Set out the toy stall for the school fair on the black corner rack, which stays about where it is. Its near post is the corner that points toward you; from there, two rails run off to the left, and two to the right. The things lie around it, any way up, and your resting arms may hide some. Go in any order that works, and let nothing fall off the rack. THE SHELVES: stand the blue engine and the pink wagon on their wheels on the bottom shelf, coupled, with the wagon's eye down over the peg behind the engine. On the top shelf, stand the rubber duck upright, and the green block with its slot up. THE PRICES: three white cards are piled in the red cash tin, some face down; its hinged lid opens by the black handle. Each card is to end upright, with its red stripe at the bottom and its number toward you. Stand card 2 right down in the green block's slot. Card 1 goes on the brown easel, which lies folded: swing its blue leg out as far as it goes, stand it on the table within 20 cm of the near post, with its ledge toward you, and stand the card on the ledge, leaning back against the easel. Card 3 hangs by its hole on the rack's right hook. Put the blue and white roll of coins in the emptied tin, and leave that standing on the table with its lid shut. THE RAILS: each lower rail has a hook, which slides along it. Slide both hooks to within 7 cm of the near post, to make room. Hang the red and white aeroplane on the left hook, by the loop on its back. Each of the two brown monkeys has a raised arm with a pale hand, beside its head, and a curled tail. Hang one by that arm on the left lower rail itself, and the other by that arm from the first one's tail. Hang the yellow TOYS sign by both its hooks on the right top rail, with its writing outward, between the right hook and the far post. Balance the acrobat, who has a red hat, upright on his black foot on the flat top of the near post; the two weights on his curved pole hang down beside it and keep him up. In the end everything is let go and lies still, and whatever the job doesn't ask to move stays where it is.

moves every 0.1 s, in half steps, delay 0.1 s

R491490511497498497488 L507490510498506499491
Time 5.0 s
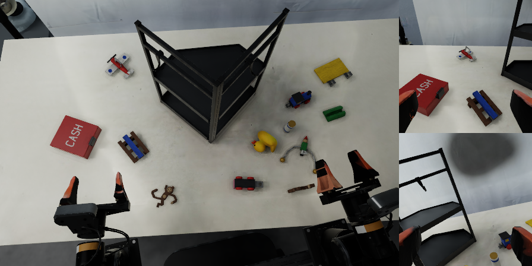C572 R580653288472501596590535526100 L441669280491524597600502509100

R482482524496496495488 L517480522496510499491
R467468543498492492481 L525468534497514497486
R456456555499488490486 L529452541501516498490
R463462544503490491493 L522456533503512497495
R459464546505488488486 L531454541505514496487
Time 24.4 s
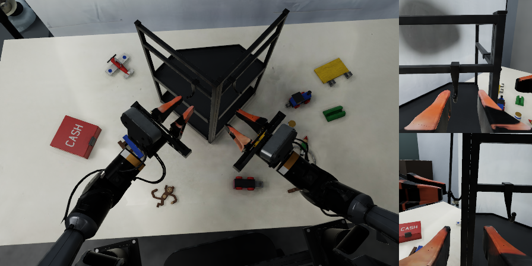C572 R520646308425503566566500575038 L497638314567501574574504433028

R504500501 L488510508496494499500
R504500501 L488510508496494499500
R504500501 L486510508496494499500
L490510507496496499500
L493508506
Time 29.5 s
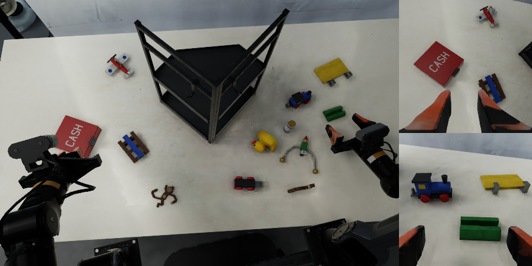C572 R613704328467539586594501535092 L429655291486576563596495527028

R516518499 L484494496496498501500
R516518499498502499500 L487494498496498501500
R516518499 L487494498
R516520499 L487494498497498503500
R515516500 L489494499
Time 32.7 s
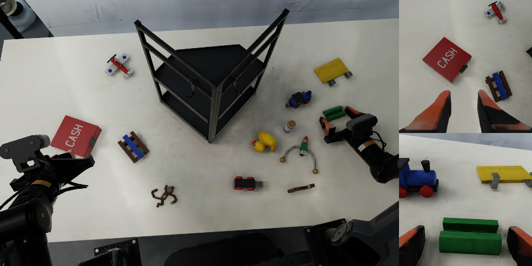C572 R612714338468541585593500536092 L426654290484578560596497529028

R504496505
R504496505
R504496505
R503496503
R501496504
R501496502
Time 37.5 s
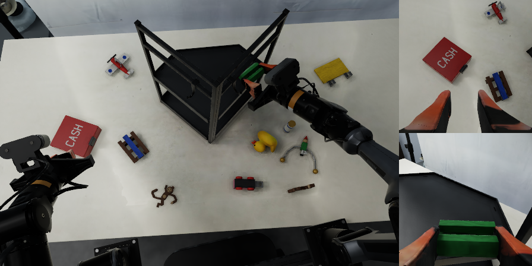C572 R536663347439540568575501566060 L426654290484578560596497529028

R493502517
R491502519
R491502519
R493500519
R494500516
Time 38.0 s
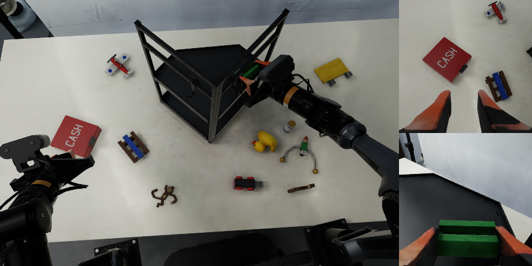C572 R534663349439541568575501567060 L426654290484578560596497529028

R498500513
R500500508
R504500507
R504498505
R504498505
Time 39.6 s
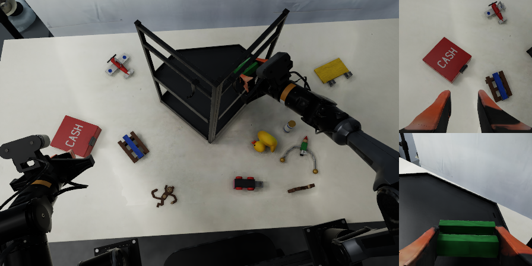C572 R534665352441541570576500564060 L426654290484578560596497529028

R494520493
R494520493
R496520493
R496518493
R496512493
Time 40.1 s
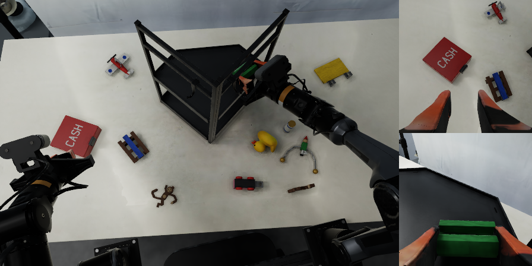C572 R534668352441541570576500565060 L426654290484578560596497529028

R496508493
R496504493
R496504493
R496504493
R496504493
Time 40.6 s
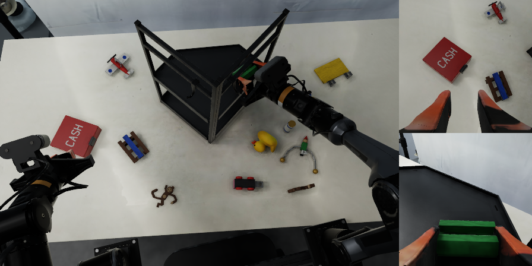C572 R534669352441541570576500565060 L426654290484578560596497529028

R496502495
R499502496
hold
hold
hold
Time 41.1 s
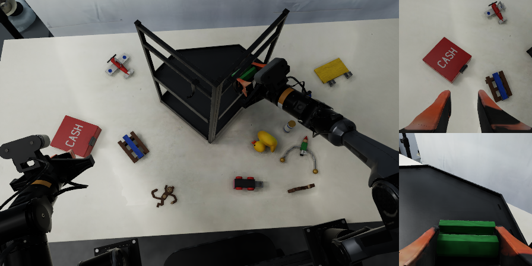C572 R533670351440541569576500566060 L426654290484578560596497529028

hold
R500500500499500498519
R500500500499500498519
R500500500500500500511
hold
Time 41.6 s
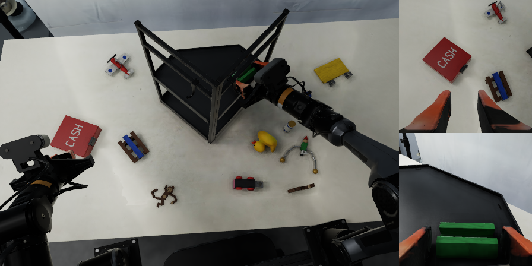C572 R533670351440541569576500566078 L426654290484578560596497529028

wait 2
R507496494
R512492486
R522486475
R527482471
R523484480
R522486483
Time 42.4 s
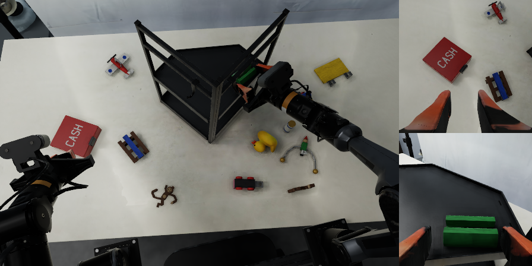C572 R536668347440541568575500566078 L426654290484578560596497529028

R522486483
R523488480
R520488484
R519490486
R519490488
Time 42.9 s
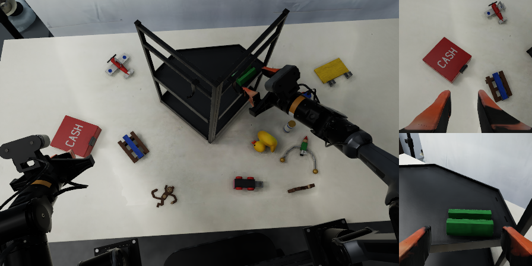C572 R538666344440541568575500566078 L426654290484578560596497529028

R519490488
R517490487
R512492490
R509496495
R508498500
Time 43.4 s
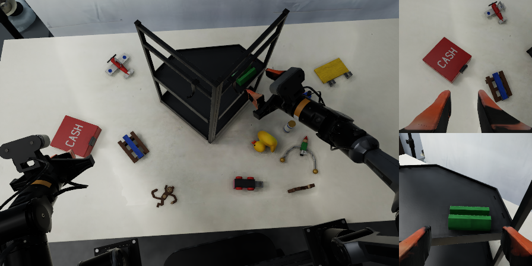C572 R540664341440541568575500566078 L426654290484578560596497529028

R508498500
R508498500
R508498500
R506498498
hold
hold
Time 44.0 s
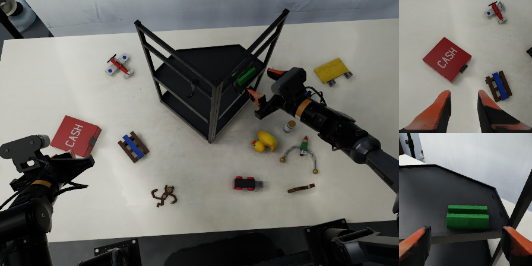C572 R541664341440541569575500566078 L426654290484578560596497529028

hold
hold
R523496487497514497500 L527510507498508499500
R544492474494530493500 L557520514497516497500
R543494477492528494500 L554520513497514497500
R545498476490528495500 L560526511497516497514
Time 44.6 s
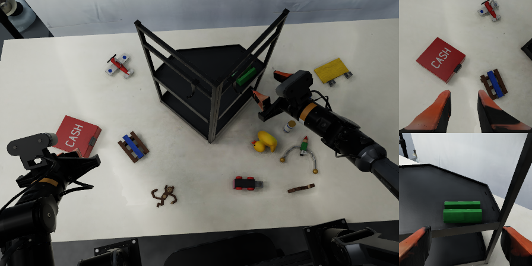C572 R546662338448543574582499558078 L432655291489579560597497523028

R546500472490528495500 L567528513497518497514
R552500466488532495500 L579532518497522497506
R539502476491524497500 L558524514499516496500
R542502473488522495500 L558524512499514496508
R548500467488524495500 L567526513499518496508
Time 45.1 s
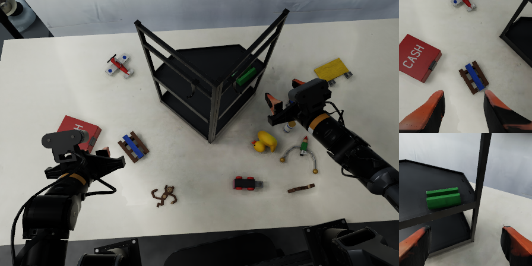C572 R556661333463548580591500542078 L445659294498580560599495511045

R559498459484528494500 L582530515497520497505
R543500470488520495500 L560524511498514499500
R547500467484520496500 L561524509499514498507
R555498461482522497500 L567528509500516500507
R565496453480524496500 L583528511499520498500
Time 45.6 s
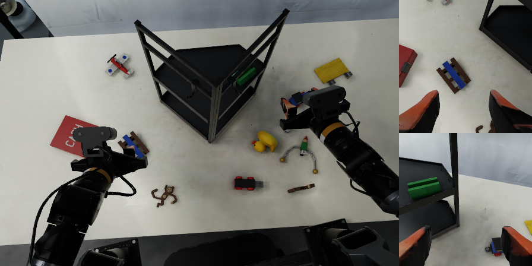C572 R566658326477554581596500527078 L459665296506582557600495498056

R548498465483518499500 L561522507499514498500
R552496466482518497500 L561522507499514498506
R557488462483520499500 L566522505500514500506
R568482455481522499500 L579526506500518500500
R552488464483518499500 L562520504500514500500
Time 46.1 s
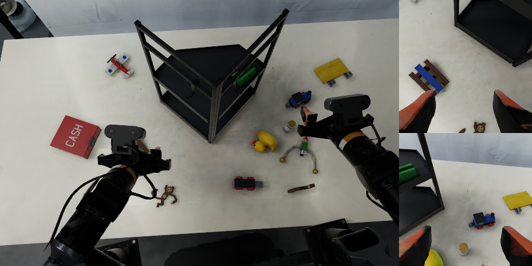C572 R579656318490563577599501512078 L473669298512583555599495487062

R551488462483516499500 L564518506502514499506
R558486457481518499500 L571518506502514499505
R566482449479520500500 L583518506503516497500
R548486458484514501500 L567512507503512497500
R546486457484514501500 L569512507503512497505
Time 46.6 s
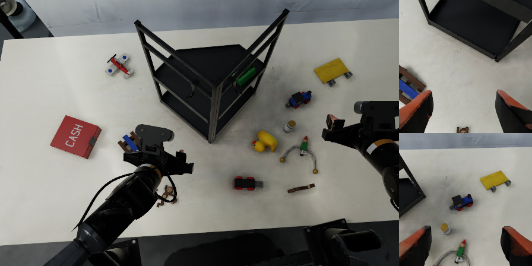C572 R591653309501571570600501498078 L486674298516583553597496477067

R550484452482516501500 L575514505503514497505
R559480445480518502500 L585518504504516499500
R543486456482512503500 L568512503503512497500
R517492474489504503500 L570512502503512497505
R501498489 L576516502506514498505
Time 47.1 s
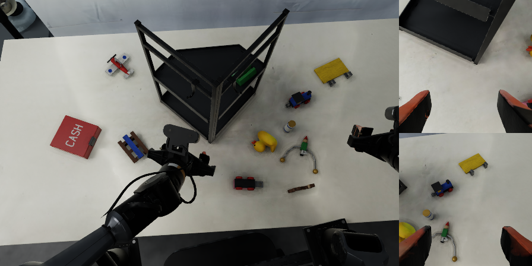C572 R601650301508578562599501486078 L499678299520583552595497469074

R495498497 L589520503506516498500
R496498499 L568514503503512497500
R494496500 L568512503503512497505
R494498500 L574516503506514498505
R496498499 L587520503506516498500
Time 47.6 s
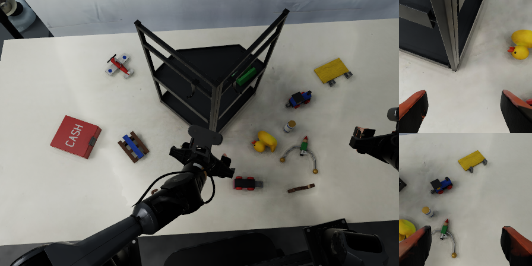C572 R601650301507578562599501486078 L513683300524582552592498460080

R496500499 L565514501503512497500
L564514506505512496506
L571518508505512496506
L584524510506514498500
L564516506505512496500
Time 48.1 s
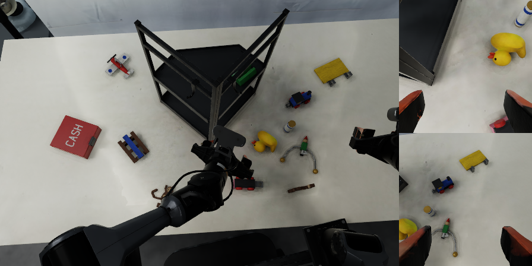C572 R601649300507579561599502487078 L527689302528581552588500453086

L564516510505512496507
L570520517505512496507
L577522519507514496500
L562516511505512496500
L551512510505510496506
